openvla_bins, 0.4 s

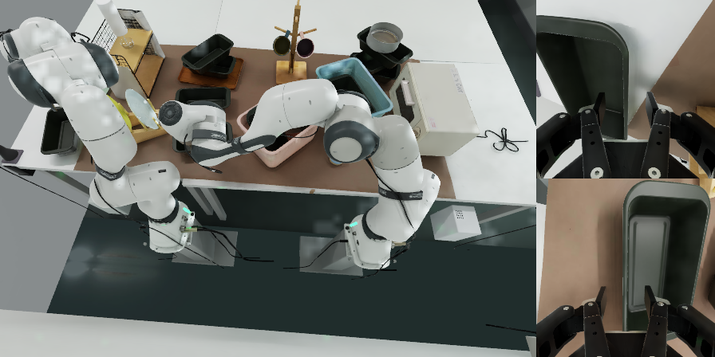R -269 -131 999, -3 14 99, -16 -98 14, 48. L -848 -298 1078, -20 73 65, 93 -6 36, 49. Camera 951, 1 -42 -91

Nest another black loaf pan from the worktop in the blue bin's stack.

127 131 154 128 128 128 137 128 128 128 128 128 128 143
